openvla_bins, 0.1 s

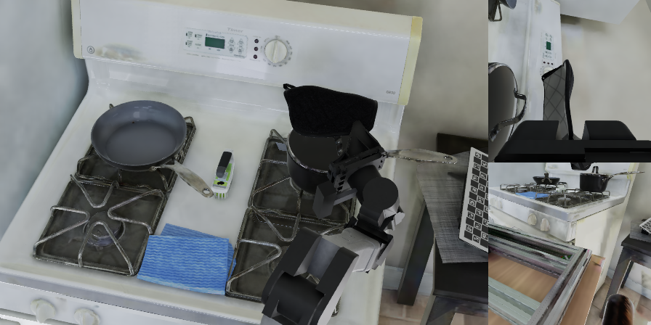R 214 -65 1303, -41 -79 45, 1 -49 -87, 4. Camera 1141, 0 -69 -73

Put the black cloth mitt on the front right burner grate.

128 128 129 128 128 128 0
